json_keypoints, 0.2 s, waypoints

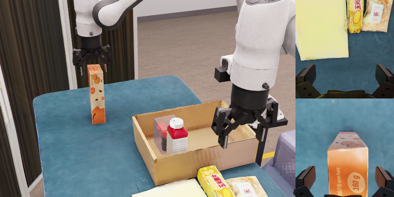R 583 -419 213, -1 0 -100, -100 0 1, 85. L 330 249 320, 0 -1 -100, -100 -1 0, 85. Camera 704 811 810, -23 -83 -51, -96 26 0
{"right": {"points": [584.5, -418.4, 333.5, 635.5, -418.8, 213.0, 530.9, -418.8, 214.0]}, "left": {"points": [330.5, 250.9, 440.2, 277.6, 248.6, 320.5, 382.5, 250.1, 320.1]}}

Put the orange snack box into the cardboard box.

{"right": {"points": [578.8, -417.8, 321.9, 630.8, -417.4, 201.8, 526.2, -417.7, 202.1]}}
